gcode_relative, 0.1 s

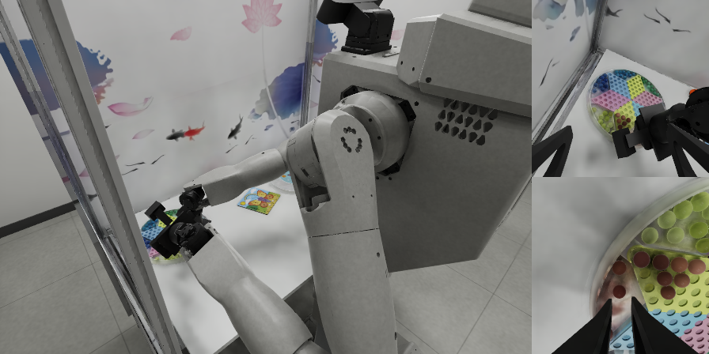R 474 297 38, 8 7 -99, 82 56 10, 18. L 386 403 230, 89 4 -46, 21 -92 34, 89. Camera -262 582 830, 63 -54 -56, -65 -76 0

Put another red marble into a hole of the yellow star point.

T1 G91 G1 X0.4 Y-2.6 Z-4.8 A0.0 B0.0 C0.0 S19.0
T2 G91 G1 X0.0 Y0.0 Z0.0 A0.0 B0.0 C0.0 S89.8
